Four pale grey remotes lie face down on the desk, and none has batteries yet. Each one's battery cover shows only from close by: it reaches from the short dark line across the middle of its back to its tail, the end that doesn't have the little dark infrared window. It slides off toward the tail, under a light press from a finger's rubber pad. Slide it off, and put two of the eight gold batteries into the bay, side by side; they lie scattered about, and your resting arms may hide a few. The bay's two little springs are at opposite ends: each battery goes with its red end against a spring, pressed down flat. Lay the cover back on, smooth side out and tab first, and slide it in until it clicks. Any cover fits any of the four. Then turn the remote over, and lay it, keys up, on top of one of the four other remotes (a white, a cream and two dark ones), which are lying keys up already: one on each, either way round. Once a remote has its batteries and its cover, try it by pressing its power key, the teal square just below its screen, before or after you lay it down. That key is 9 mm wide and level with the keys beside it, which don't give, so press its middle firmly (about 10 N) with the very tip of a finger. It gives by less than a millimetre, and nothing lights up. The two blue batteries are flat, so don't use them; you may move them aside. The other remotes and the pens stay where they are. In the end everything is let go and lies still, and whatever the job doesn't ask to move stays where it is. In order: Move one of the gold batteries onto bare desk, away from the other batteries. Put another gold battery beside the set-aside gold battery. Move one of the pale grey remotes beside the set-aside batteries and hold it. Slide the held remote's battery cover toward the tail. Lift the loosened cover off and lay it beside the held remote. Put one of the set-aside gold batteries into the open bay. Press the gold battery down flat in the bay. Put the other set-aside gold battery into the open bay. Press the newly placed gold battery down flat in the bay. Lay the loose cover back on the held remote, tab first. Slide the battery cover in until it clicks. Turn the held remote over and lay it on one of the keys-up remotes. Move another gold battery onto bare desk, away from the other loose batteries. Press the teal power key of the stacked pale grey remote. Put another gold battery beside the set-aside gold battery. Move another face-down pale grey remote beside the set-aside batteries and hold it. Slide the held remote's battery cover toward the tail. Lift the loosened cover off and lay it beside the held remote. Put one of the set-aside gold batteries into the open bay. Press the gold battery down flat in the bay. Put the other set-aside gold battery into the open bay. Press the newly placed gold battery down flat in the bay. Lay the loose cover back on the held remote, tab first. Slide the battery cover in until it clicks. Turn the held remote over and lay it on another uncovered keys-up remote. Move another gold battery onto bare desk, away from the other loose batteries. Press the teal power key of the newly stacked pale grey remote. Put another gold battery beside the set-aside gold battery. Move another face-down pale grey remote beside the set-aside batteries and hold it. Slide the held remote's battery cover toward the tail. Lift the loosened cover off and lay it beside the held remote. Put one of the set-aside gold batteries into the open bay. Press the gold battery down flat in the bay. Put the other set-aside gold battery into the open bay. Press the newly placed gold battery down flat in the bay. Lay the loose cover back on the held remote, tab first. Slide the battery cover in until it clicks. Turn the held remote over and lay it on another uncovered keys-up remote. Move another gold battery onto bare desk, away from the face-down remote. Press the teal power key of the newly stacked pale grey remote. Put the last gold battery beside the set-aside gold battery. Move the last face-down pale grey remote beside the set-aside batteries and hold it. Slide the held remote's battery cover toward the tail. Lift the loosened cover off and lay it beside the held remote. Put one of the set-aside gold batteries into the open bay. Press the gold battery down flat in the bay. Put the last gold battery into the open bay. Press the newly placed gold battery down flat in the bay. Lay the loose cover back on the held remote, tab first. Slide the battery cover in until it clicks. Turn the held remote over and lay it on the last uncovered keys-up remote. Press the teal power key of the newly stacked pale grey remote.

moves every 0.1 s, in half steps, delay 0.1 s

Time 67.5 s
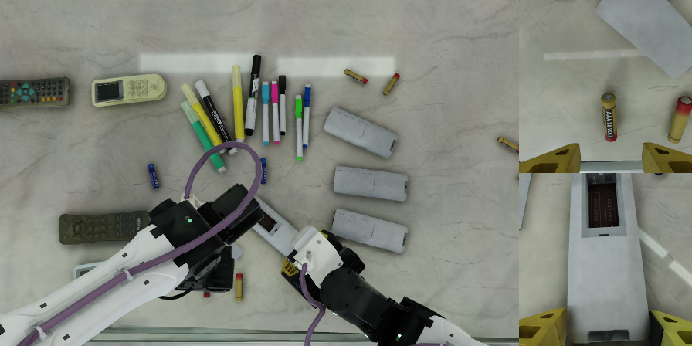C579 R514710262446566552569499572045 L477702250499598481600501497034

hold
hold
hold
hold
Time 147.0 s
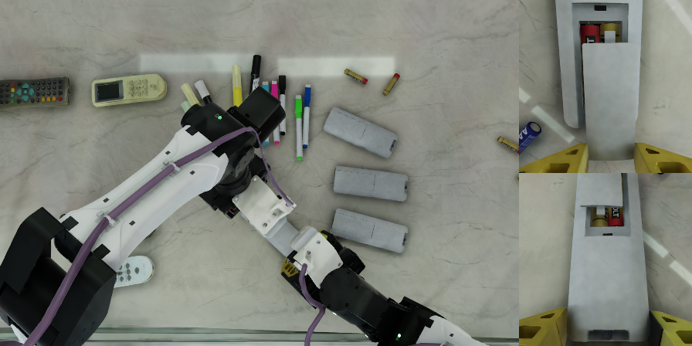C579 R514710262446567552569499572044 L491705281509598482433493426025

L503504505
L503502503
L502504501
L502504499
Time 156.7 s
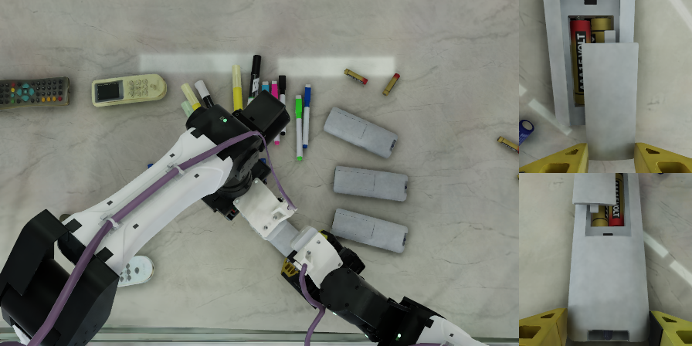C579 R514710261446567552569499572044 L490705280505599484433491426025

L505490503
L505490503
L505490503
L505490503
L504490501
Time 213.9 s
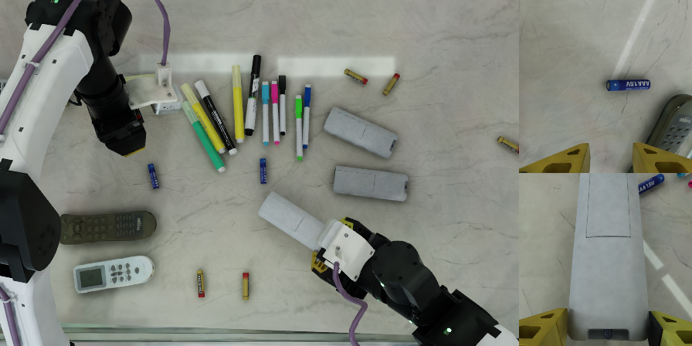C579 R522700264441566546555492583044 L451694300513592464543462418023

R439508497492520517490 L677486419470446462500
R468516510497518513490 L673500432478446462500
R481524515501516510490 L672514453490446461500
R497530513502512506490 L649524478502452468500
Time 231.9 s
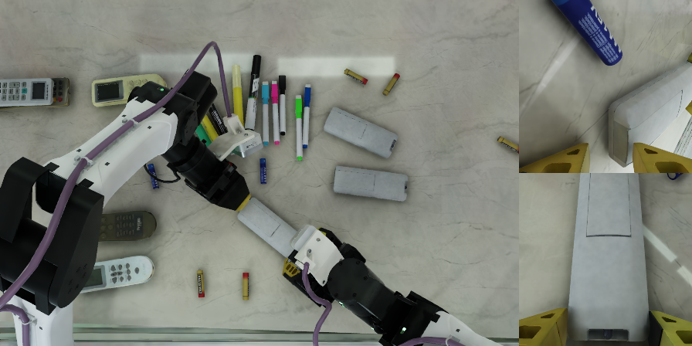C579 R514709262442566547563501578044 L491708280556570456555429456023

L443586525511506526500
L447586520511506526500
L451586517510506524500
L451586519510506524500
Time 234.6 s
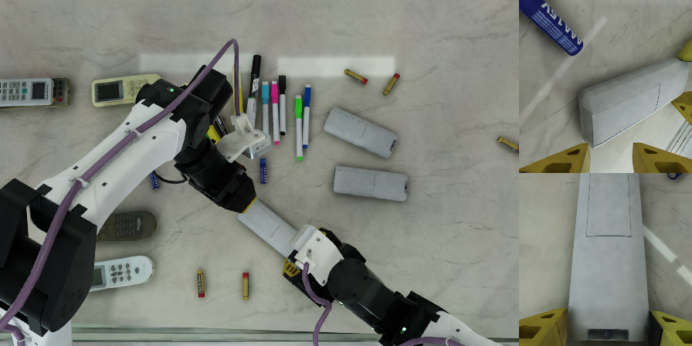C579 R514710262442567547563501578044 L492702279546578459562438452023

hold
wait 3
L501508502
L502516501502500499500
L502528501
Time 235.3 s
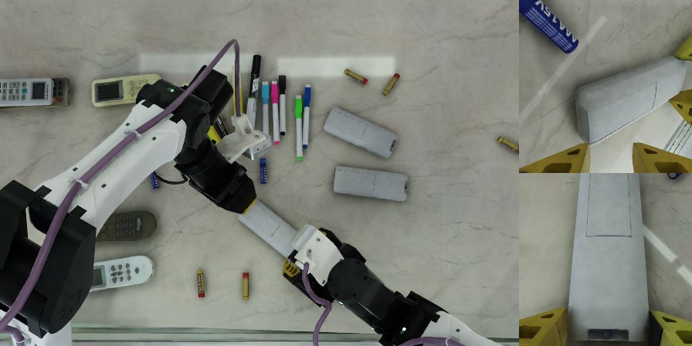C579 R514710262442567547563501578044 L492702278546578458562438452023

L505540503
L507544511508500498500
L507548513507500496500
L508548514505500497500
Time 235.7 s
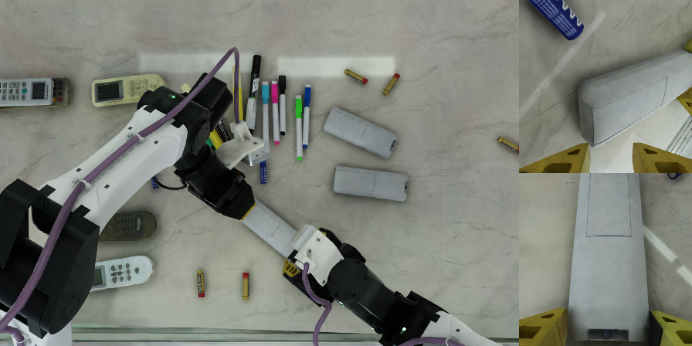C579 R514710262442567547563501578044 L492705276545578457563438453023

L508548514505500497500
L507554513
L504562509
L504560509
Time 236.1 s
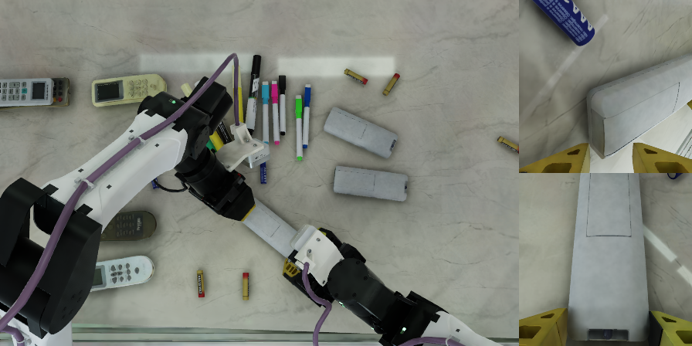C579 R514710262442567547563501578044 L492707276546578458562438452023

L504556509
L504552509
L504552509
L504552509
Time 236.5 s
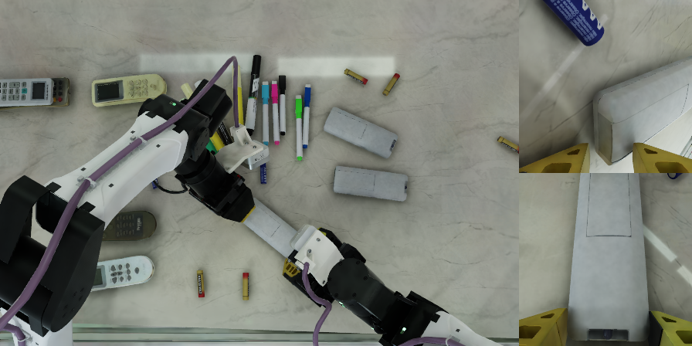C579 R514710262442567547563501578044 L492708276546578458562438452023

L504552509
L504552509
L504552509
L504552507
L504552509
L503552510
L501554510
L495556514
L490560519
L485562522
L482566525
L477568531
L470568535505502505500
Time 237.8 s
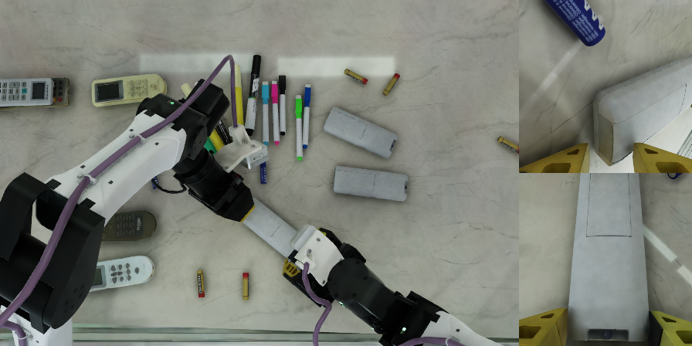C579 R514710262442567547563501578044 L492708276549576457561435454024

L464566538508502508500
L462566543509502510500
L460566544511504512500
L460566544512504513500
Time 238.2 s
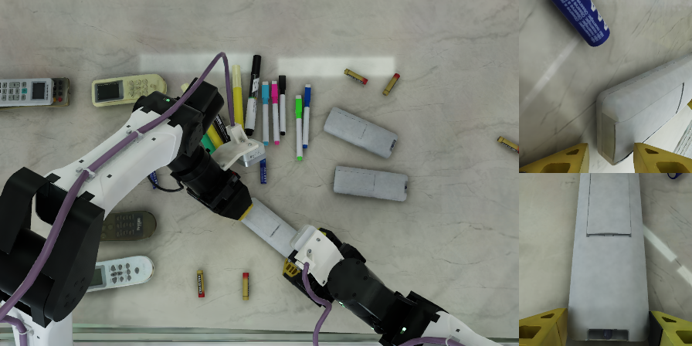C579 R514710262442567547563501578044 L491709277552573455558432456024

L463566541512504515500
L466566536512504515500
L469566533512504515500
L469566533512504515500
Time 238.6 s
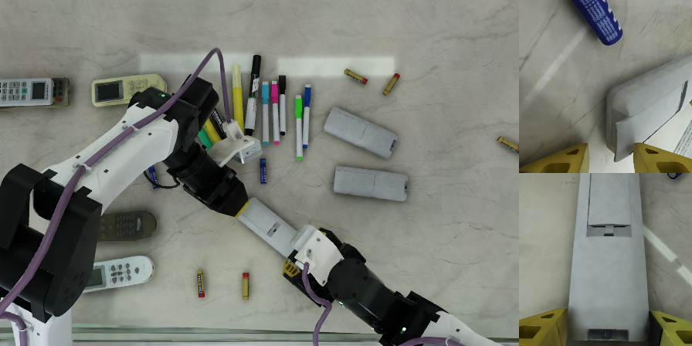C579 R514710262442567547563501578044 L490709278552573455558431456024

L469566533512504515500
L469566533512504515500
L469566533512504515500
L469566533512504515500
L468566535512504515500
L466566536512504515500
L466562536512504515500
L466560536512504515500
L472542526510504516500
L477526516508504516500
L479502507509506518500
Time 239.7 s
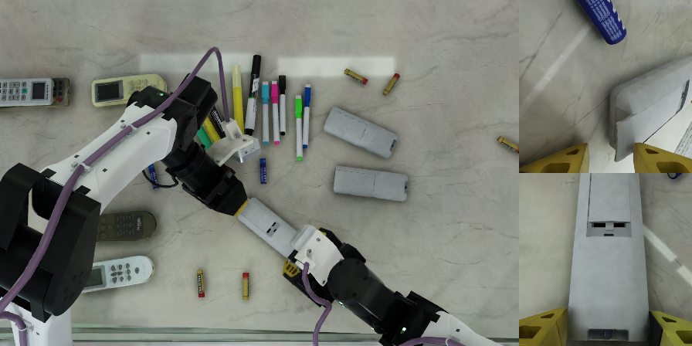C579 R514710262442567547563501578044 L489709278552573456558432456024

L483478496507510521500
L478470504521528524500
L482464511532548521500
L493466522550578510500
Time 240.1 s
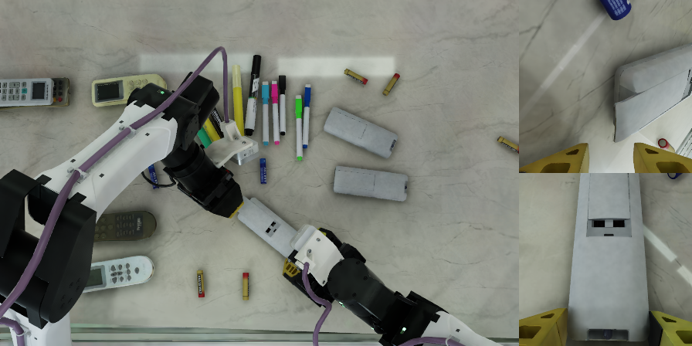C579 R514710262442567547563501578044 L487707278542579456562440449024

L496472526562602500500
L504478524567620487500
L510480522568628474500
L510480524565632463500
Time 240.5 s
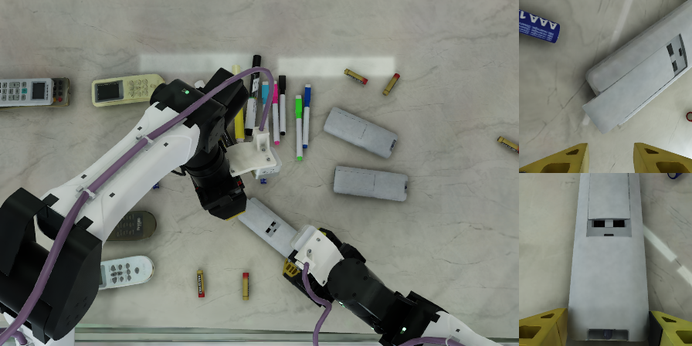C579 R514710262442567547563501578044 L488703278524590464529458414024

L511480528562636453500
L509492527554624453500
L510504522544612455500
L510512524534582464500
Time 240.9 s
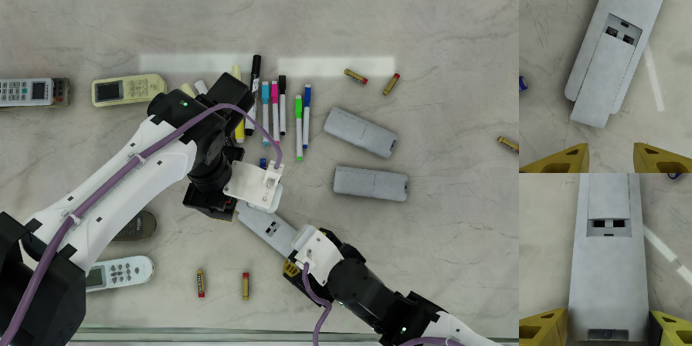C579 R514710262442567547563501578044 L488699278523593472468481407024

L514516523525558471500
L516512523519536477500
L516508523514522482500
L516504523511512485500
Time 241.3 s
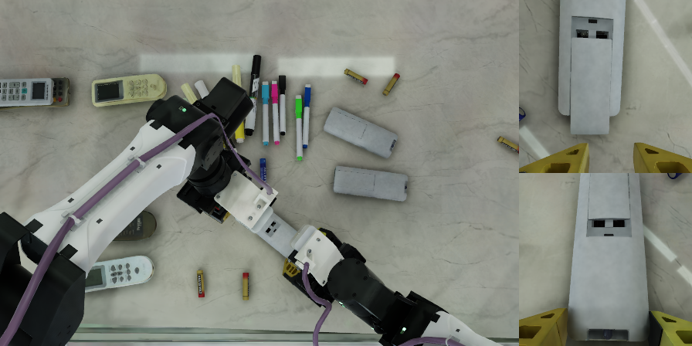C579 R514710262442567547563501578044 L488701278524593473442492419024

L516504521507508488500
L513504519507506488500
L513502519505504488500
L513504519505504488500
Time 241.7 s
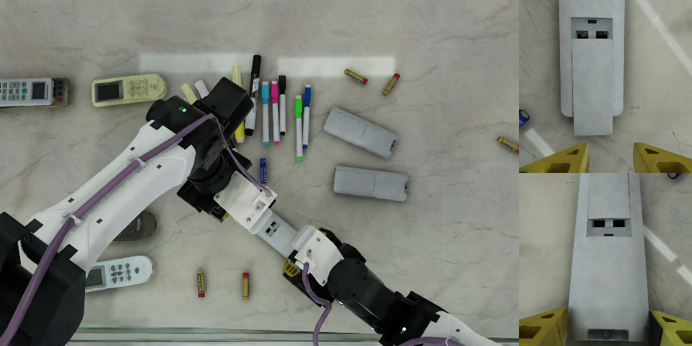C579 R514710262442567547563501578044 L488701279524593474439494421024

L512504515504502491500
L509504512502502493500
L506504507
L503504503
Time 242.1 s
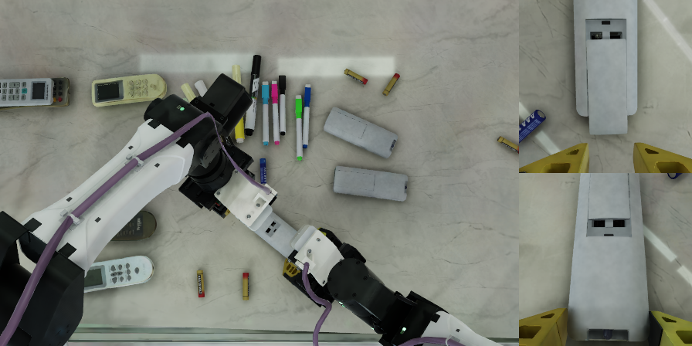C579 R514710262442567547563501578044 L490701280528593476438499422024

L501504502
L500504500
L500504500
L500504500
L500504500
hold
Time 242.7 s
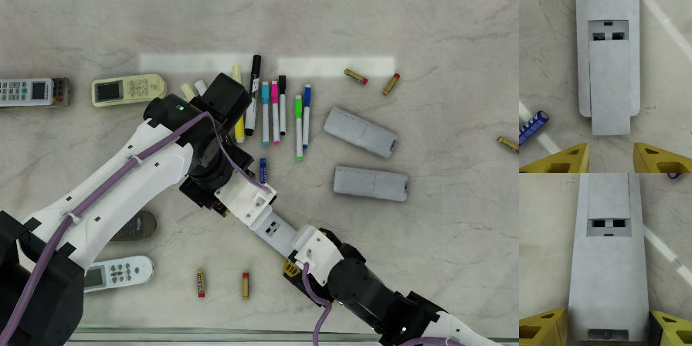C579 R514710262442567547563501578044 L490701281529593476437499422024

hold
hold
hold
hold
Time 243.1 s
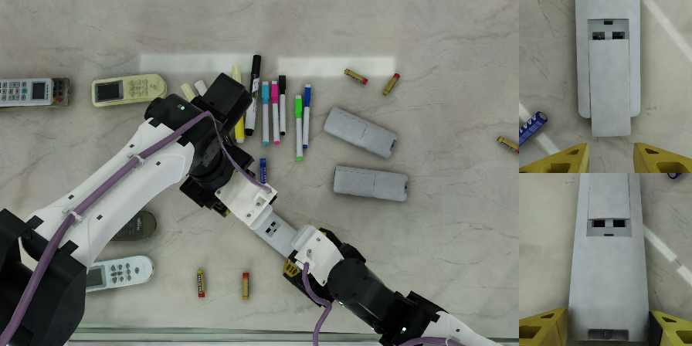C579 R514710262442567547563501578044 L490702281529593476437499422024

hold
hold
L501518502500498500516
L503534503502498499516
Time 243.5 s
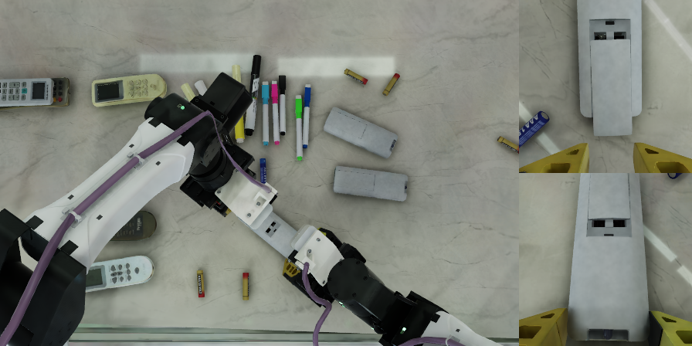C579 R514710262442567547563501578044 L490701281529593476437499422028

L502542499502498499509
L500544492500500500500
L497534488
L497524490
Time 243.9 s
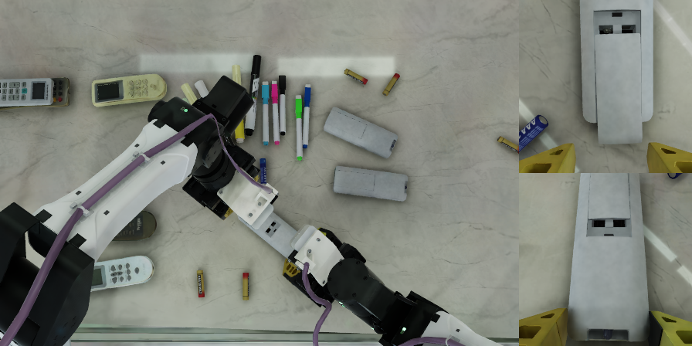C579 R514710262442567547563501578044 L491705282529593477437500422040

L497516490
L497514488
L496514486
L496514486
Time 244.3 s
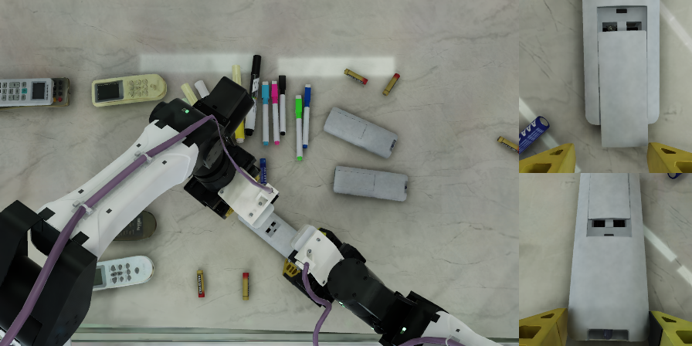C579 R514710262442567547563501578044 L491706282530593477437501422040

L497510488
L499504496
hold
hold
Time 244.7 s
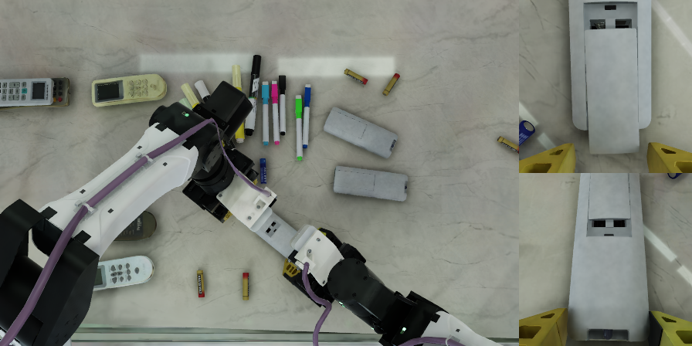C579 R514710262442567547563501578044 L490708281529593476437500422040

hold
hold
L499500498499498502482
L498500499499500502482
L501472504502500499490
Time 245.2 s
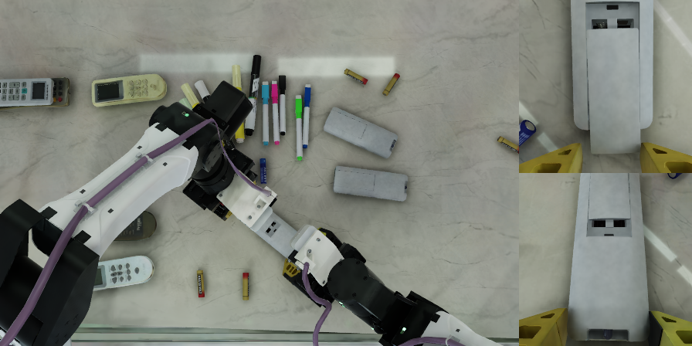C579 R514710262442567547563501578044 L490708281529593476438500422028

L503442510505500497500
L502430508
L502420506
L489428488502500499500
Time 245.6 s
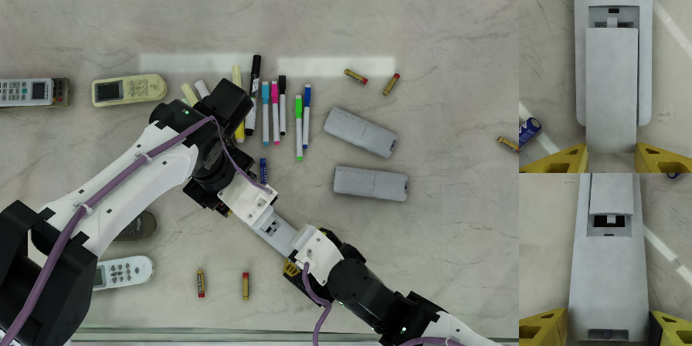C579 R514710262442567547563501578044 L491706281529593477438500422025

L474442470497500503500
L466454465500500500500
L462466464506500498500
L451472453
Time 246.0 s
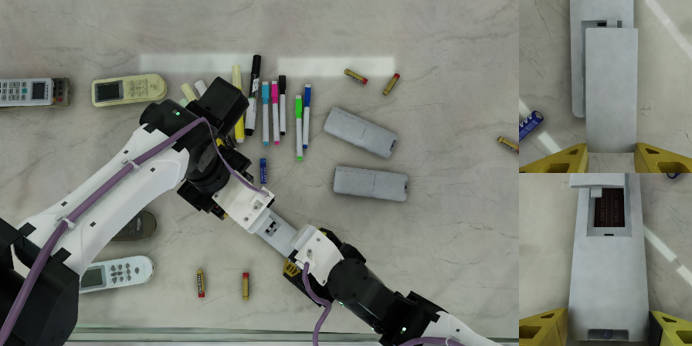C579 R514710262442567547563501578044 L488701278529593476438500422025

L444474452507498496500
L452478465511500493500
L461484477513500493500
L478510493511502495500
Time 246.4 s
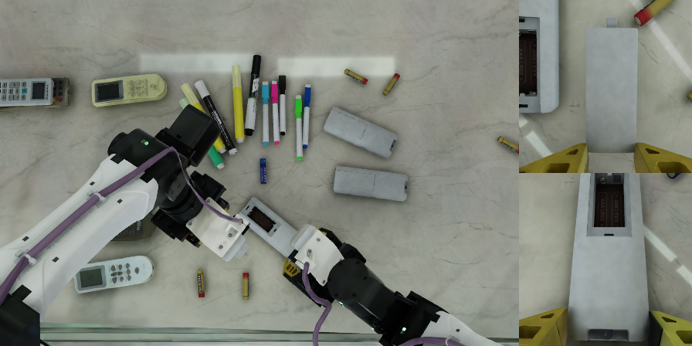C579 R514710262442567547563501578044 L479700268528593475440497420025

L487532499507504496500
L496540507507504496500
L499542511507506496500
L499538511505506497500
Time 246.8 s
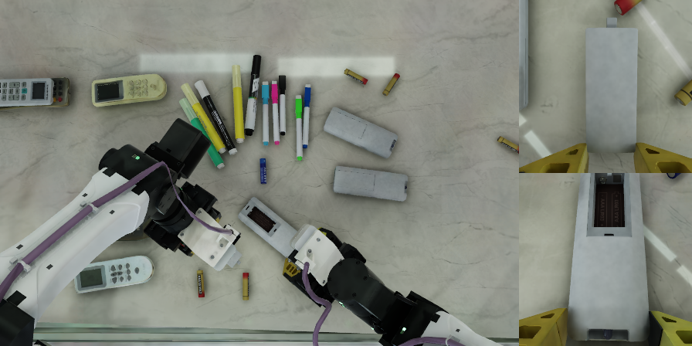C579 R514710262442567547563501578044 L477705266529593476441497420025

L498530509504506499500
L498518509504504499500
L498512509505504497500
L498508507504504499500
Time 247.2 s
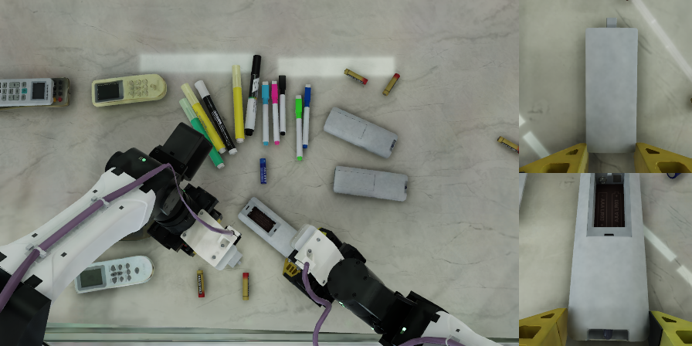C579 R514710262442567547563501578044 L477710266529593475440497420025

L497504505504504499500
L498502507
L498500507
L497500505
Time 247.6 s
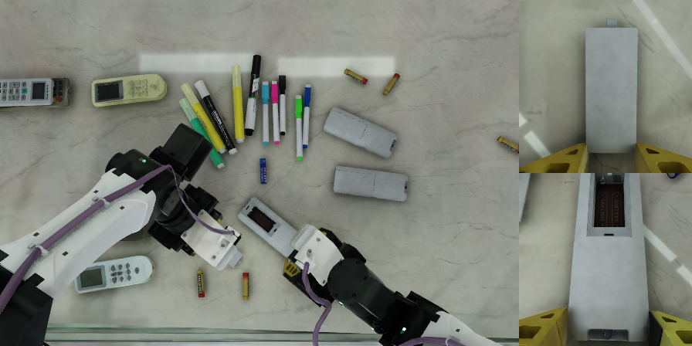C579 R514710262442567547563501578044 L477710266529593476440498420025

L497500505
L497500503
hold
hold
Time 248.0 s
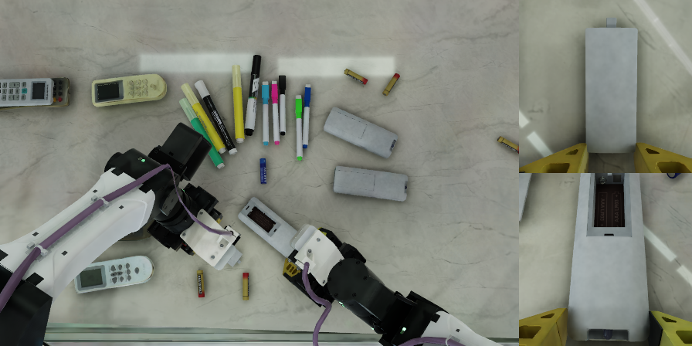C579 R514710262442567547563501578044 L477711267529593476439499421025

hold
L498500501500500500510
L498500501500500500510
L498500501500500500507
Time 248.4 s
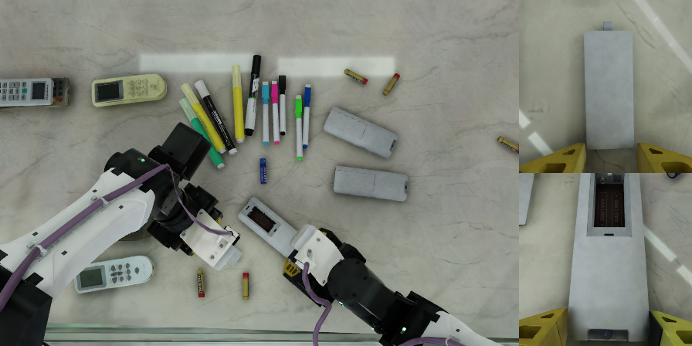C579 R514710262442567547563501578044 L477711267529593476439499421031

hold
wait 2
L503472505504500499500
L507442513507500496500
L497438497505488503500
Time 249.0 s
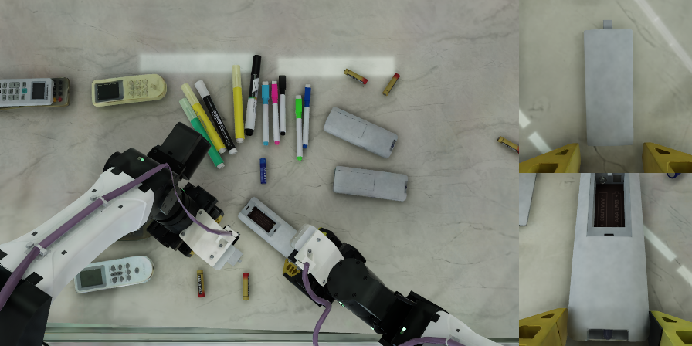C579 R514710262442567547563501578044 L477710267529593476439499421034

L487438483503476510500
L486446485510446516500
L487460491514422521500
L491472488513398526500
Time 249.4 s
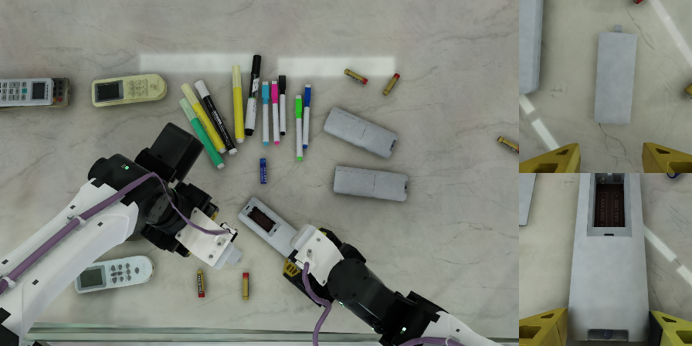C579 R514710262442567547563501578044 L475703266529594485450502414034

L497474497515382525500
L497468490509370527500
L494458485503362526500
L491470473492356531500
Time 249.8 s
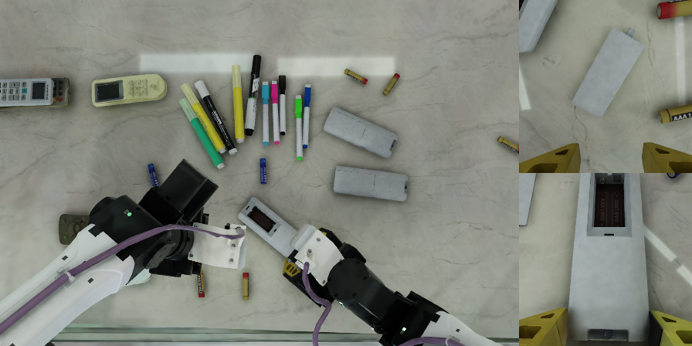C579 R514710262442567547563501578044 L475701262520598498488500401034

L484482461483352538500
L487480464480348536500
L487484466478346535500
L492480469476346529500
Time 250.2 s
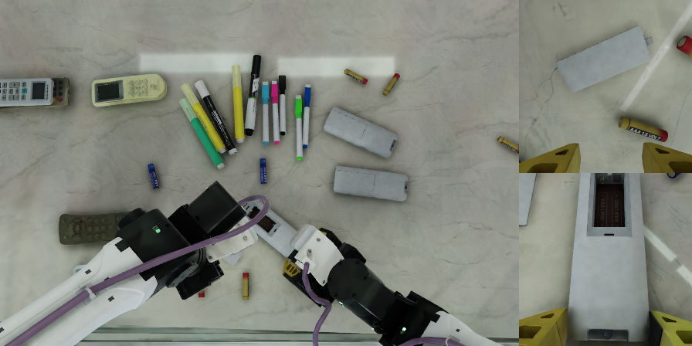C579 R514710262442567547563501578044 L475699256504600497558495419034

L501478471475346523500
L492492461475364523500
L479506452475380523500
L489514466481414513500
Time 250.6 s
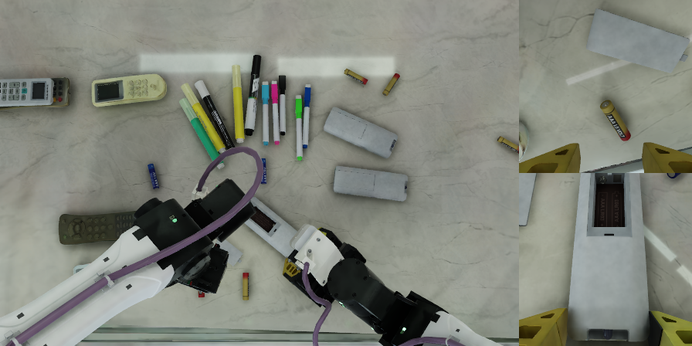C579 R514710262442567547563501578044 L475699253499599488594497467034

L498522484489438505500
L505516495494462502500
L508514500498476501500
L509508502500486500500
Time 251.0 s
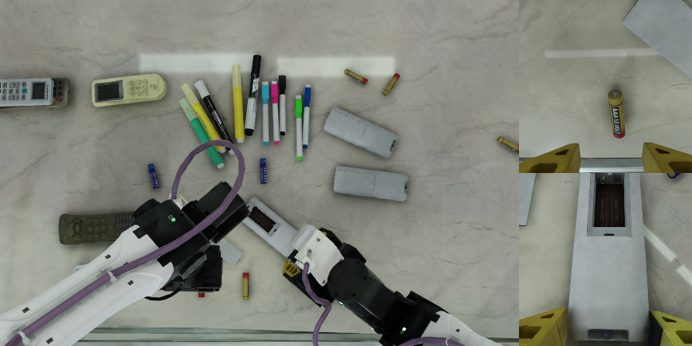C579 R514710262442567547563501578044 L473702250499598481600501501034

L506504500500490500500
L504502501500492500500
L504502499500492500500
L504502499500492500500
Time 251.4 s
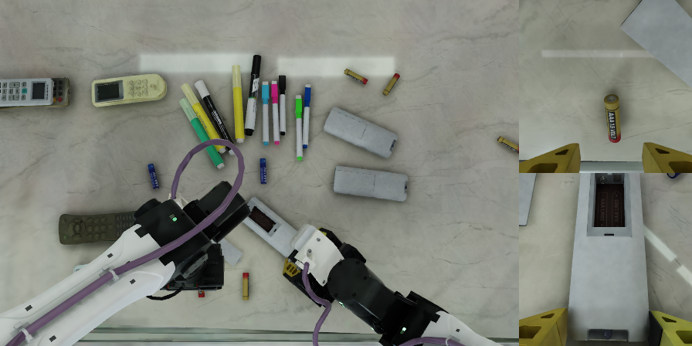C579 R514710262442567547563501578044 L474702250500598481600500503034

L502502499500494500500
hold
hold
hold
